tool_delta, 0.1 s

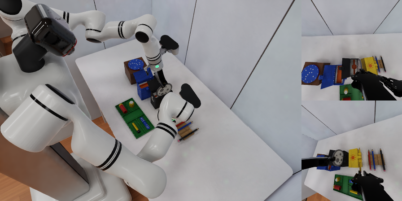R 72 732 471, -3 87 49, 52 43 -74, 15. L 56 675 606, 22 97 11, 47 0 -88, 4. Camera 847, 0 80 61, 100 0 0

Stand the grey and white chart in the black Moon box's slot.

R500500500500500500499 L499499509500500500496
